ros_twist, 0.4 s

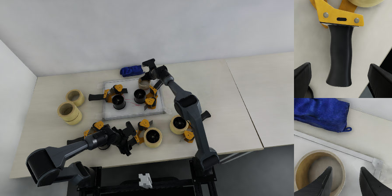R 575 -85 97, 53 20 -82, 35 -94 0, 35. L 138 90 99, 9 -17 -98, -88 -47 0, 73. Camera -114 -22 1001, 50 -3 -87, -9 -100 -2

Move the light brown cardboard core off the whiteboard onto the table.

right_twist: {linear: {x: 0.000, y: 0.010, z: -0.057}, angular: {x: -0.01, y: 0.02, z: 0.03}}
right_gripper: {position: 0.036}
left_twist: {linear: {x: 0.000, y: 0.000, z: 0.000}, angular: {x: 0.00, y: 0.00, z: 0.00}}
left_gripper: {position: 0.074}
